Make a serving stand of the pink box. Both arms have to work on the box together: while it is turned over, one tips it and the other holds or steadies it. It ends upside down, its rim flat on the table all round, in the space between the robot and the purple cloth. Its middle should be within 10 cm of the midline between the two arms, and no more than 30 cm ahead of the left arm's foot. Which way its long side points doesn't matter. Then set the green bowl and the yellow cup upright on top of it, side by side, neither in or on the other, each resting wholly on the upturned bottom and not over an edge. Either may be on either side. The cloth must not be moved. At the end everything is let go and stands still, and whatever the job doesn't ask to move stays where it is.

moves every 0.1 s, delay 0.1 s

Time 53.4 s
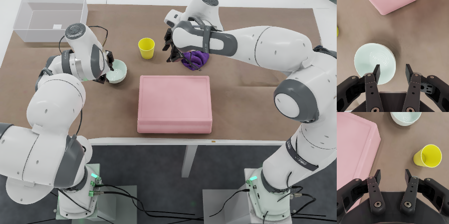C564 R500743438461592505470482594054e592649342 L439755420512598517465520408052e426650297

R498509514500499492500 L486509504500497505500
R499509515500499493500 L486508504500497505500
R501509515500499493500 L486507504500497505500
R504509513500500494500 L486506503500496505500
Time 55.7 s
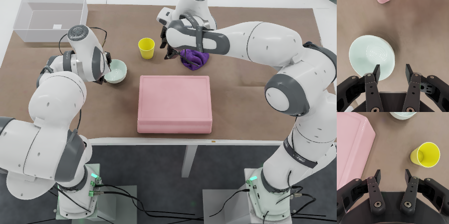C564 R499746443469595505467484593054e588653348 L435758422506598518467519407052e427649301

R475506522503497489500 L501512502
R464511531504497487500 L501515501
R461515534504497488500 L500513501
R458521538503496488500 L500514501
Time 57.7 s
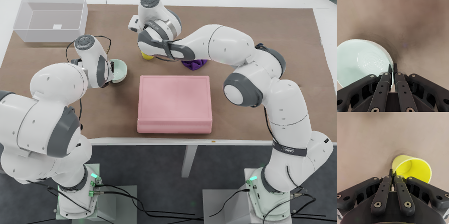C564 R482766460495599512458487590003e567678367 L437773424507598518467519407006e423646314

R497506502 L498500500500500500495
R497506502 L498500500
R498505501
R499505500
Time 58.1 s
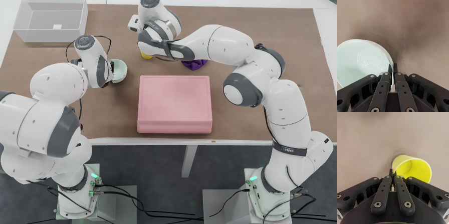C564 R481766460494599513458486590003e567678367 L436773424506598518467519407006e423646314

R499505500
R499496499 L501490499
R499487499 L502481498
R502470496 L505464496
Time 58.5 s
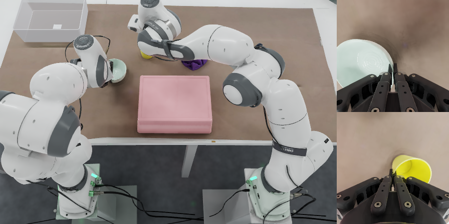C564 R481766461494599513458486590003e567678367 L436773424506598518468519407006e424646313

R505453492 L508447493
R510439485 L512436489
R515431478 L515431485
R518437476 L515441484
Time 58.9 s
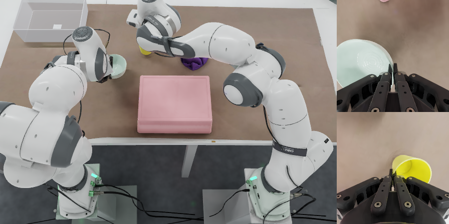C564 R481756462493599514458484589003e568676366 L438760424506598516467518407006e426648305

R518446476 L513452485
R516465479497499499497 L509469488
R514480481497499499497 L507482491
R512489483497499499497 L505489493
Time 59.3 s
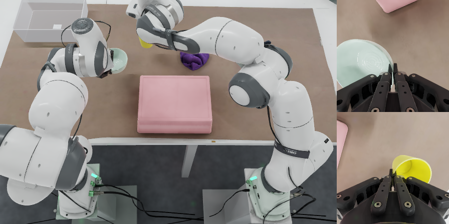C564 R482744460493599515458483589003e570672363 L440750421505598518467519408006e428650296

R512491484497499499497 L505492494
R511490484497499499497 L506492494
R511488485497499500497 L506492494
R511488486 L506493495
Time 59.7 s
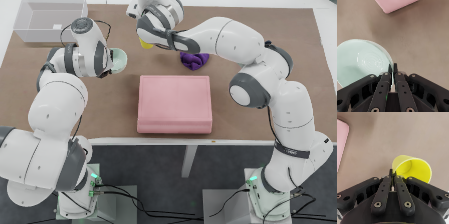C564 R483745459494599514458484589003e570671362 L440749421506598518467519407006e427650295

R509490488 L504494497
R506494491 L501496498
R502498494 L500498499
R500502498
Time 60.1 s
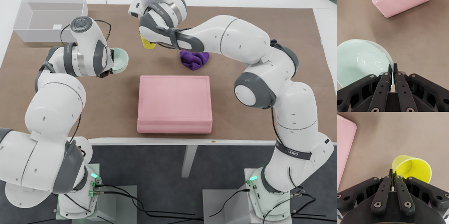C564 R485741455494599513457486589003e572668361 L441748420507598517467519407006e426650294

R498504501
R497503503
R497501504
R497501504
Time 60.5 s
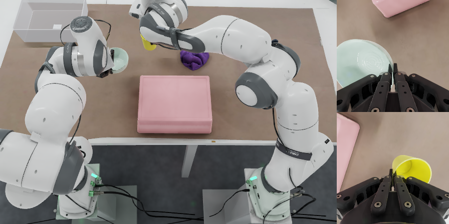C564 R486742455494599512457487589003e573667360 L441747420507598518467519407006e426651293

R496501504
R496501504
R496501504
R496501504
R496501504
R497501503
R497501503
R506498491500496500497 L507499493500502501495
